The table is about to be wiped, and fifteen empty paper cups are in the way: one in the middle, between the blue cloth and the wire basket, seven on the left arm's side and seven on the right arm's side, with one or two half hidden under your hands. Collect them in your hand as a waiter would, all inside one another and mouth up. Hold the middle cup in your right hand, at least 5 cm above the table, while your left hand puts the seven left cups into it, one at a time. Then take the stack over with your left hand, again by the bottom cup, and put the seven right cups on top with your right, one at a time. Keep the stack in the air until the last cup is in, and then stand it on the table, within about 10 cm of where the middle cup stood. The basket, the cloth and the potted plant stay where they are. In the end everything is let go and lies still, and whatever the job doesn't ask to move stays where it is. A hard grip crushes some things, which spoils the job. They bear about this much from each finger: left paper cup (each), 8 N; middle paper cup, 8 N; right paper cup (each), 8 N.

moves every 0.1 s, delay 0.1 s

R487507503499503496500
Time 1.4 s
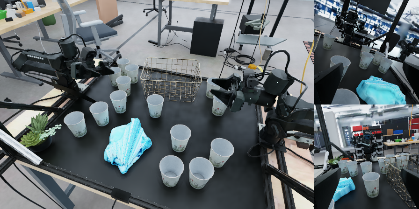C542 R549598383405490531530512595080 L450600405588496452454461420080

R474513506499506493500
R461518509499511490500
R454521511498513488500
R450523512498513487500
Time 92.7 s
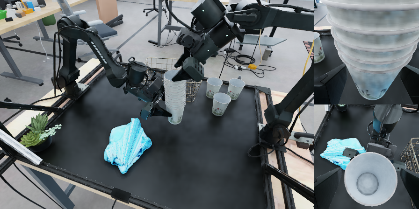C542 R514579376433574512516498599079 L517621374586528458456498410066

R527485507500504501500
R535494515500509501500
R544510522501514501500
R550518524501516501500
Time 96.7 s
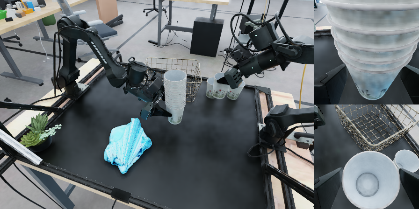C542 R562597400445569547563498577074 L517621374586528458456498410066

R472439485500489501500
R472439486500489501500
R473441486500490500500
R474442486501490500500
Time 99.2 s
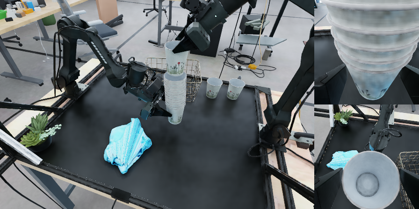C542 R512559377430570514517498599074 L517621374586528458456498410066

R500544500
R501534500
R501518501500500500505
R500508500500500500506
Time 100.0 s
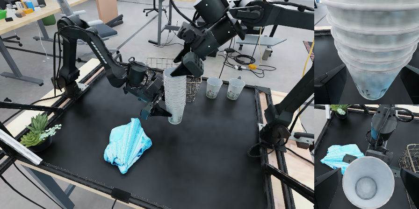C542 R512576377430570514517497599079 L517621374586528458456498410066

R508492500
R517483501
R527485511500502500500
R532493521500504500500
R540508532500507500500
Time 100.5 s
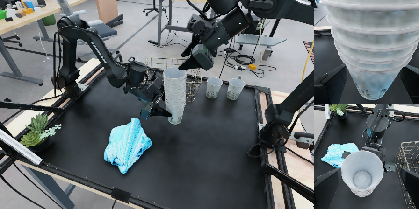C542 R520571380430570515519498598079 L517621374586528458456498410066

R545517538500508500500
R544530540500508499500
R540536538500507500500
R538540537500507500500
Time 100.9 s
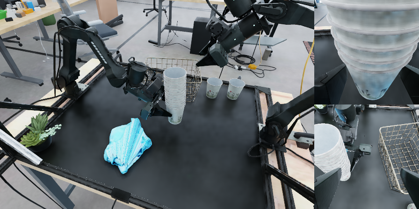C542 R537579395432569523530498595079 L517621374586528458456498410066

R538541538500508500500
R537542538500508500500
R536542537500507500500
R537542537500507500500
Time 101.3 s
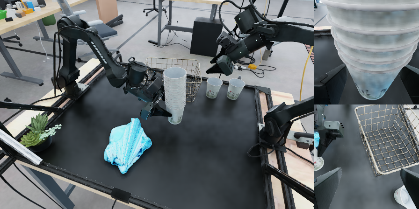C542 R552595410434569530540499592079 L517621374586528458456498410066

R537543537500508500500
R536541537499508500500
R535540536500507500500
R529532529500506500500
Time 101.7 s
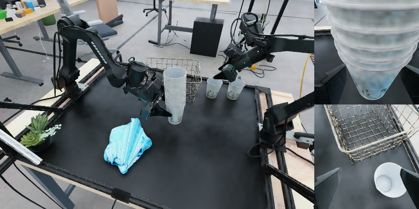C542 R567612424437569536550499587079 L517621374586528458456498410066

R523526522500505500500
R511513511
R503505503
hold
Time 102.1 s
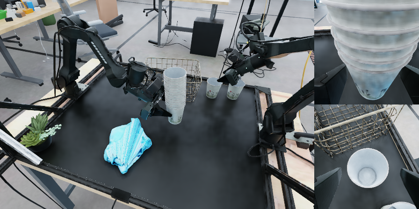C542 R575620432439569540555499584079 L517621374586528458456498410066

hold
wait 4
R497509502
R493519504
R488523508
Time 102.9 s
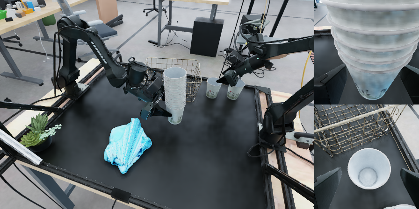C542 R574622432439568540554499584079 L517621374586528458456498410066

R485521510
R490512507500500500493
R496505503500500500493
R499502500499500500495
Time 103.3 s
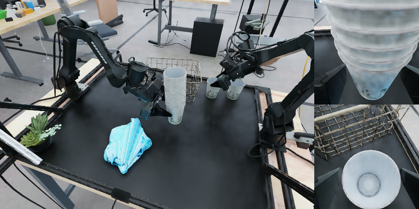C542 R569629435439568540554499584076 L517621374586528458456498410066

R500501500
hold
hold
hold
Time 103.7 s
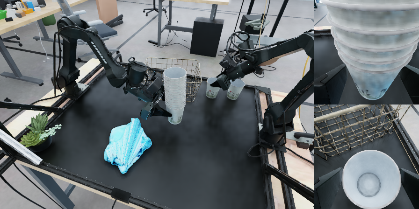C542 R569629435439569540554500584074 L517621374586528458456498410066

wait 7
R500487500
R499472500
R495452495501498500500
R492442487501497500500
R485441475501497500500
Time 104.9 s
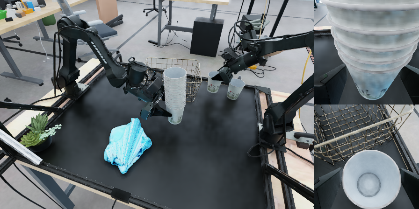C542 R568616433439569538553500585074 L517621374586528458456498410066

R481444467501497500500
R478447463
R478446462501497500500
R478447462
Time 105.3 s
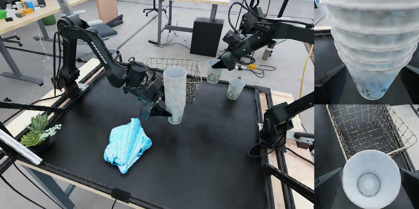C542 R560594421437569536549499587074 L517621374586528458456498410066

R479446462500497501500
R478446462500497501500
R478446462500497500500
R479449463500497500500
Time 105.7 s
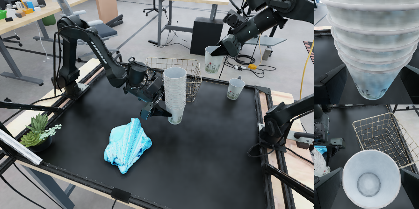C542 R551573405436569533545499589074 L517621374586528458456498410066

R480450463
R483459471500498500500
R487468478
R493484489
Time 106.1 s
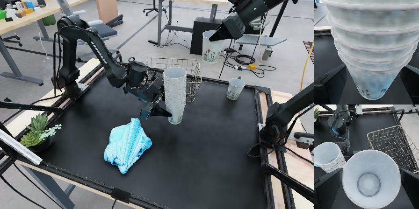C542 R543555393436570531542498591074 L517621374586528458456498410066

R498494496
hold
hold
hold
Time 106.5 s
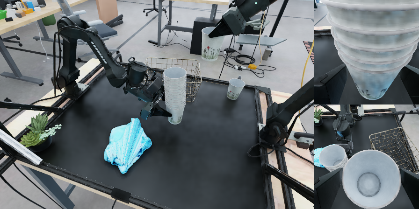C542 R542552391436570531542498591074 L517621374586528458456498410066

hold
R488498494501496501500
R475496488500493501500
R458495480500489500500
R448494475500488500500
R448496474500487500500
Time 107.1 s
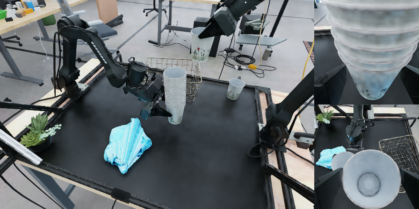C542 R530551385432570524531498595074 L517621374586528458456498410066

R452499476500487500500
R467514484500491500500
R478527489500495500500
R491541496
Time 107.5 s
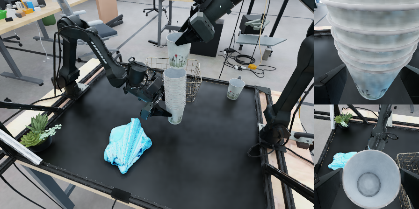C542 R513554377430570514517498599074 L517621374586528458456498410066

R497548499
R500543500
R500533500
R501516500500500501505
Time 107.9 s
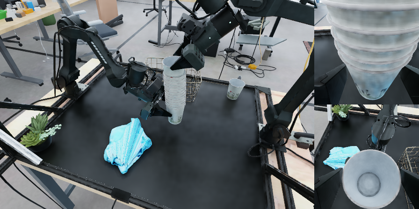C542 R512572376430570513516498599074 L517621374586528458456498410066

R501507500500500500505
hold
hold
hold
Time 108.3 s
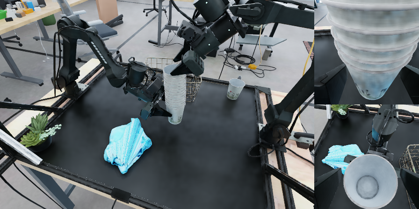C542 R512575376430570513516498599078 L517621374586528458456498410066

hold
R508491500
R516483500
R528485511501507501500
R535492522501513501500
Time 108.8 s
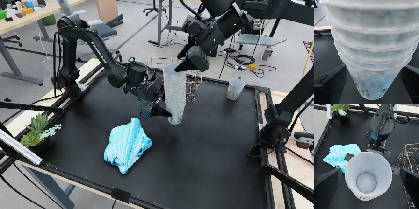C542 R516571377430570514517498598078 L517621374586528458456498410066

R545503532501518501500
R551510537500521500500
R553522536500522500500
R552528534501522501500
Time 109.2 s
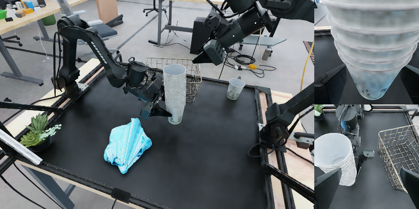C542 R535572389435569532541497591078 L517621374586528458456498410066

R550536531501522501500
R549538530500522501500
R549539529500521500500
R548539528501521500500
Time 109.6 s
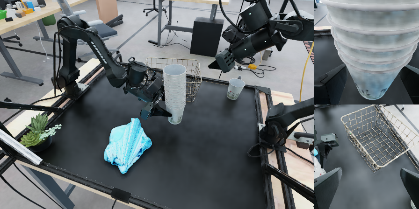C542 R555586402447568551567496574078 L517621374586528458456498410066

R548540527501521501500
R548540528501521501500
R548539529500521500500
R548539528500521500500
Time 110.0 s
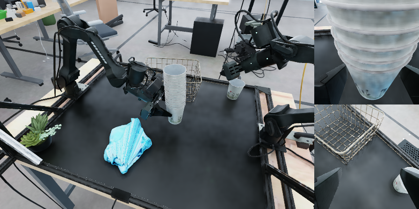C542 R575601413464567565586497551078 L517621374586528458456498410066

R548539527501521501500
R547538527501520501500
R537530521501516501500
R528523516500512500500
